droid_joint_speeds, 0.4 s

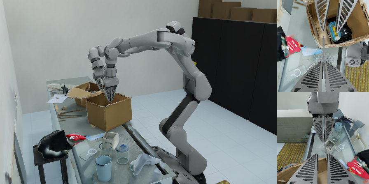R joints 14 -40 -58 -84 31 -29 72, 555 37 302, -7 77 -64, 100 8 -1, 28. L joints -67 38 121 -92 -54 50 -57, 551 147 272, 1 -16 -99, -98 -19 2, 6. Base. Camera 918 1649 885, -33 -88 -34, -93 36 0

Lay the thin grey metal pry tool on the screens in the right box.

[0.03, -0.01, 0.00, 0.01, 0.00, 0.01, -0.01, 0.77, -0.03, 0.03, 0.05, -0.02, 0.17, -0.31, -0.15, 0.97, 0.000, 0.000, 0.000]
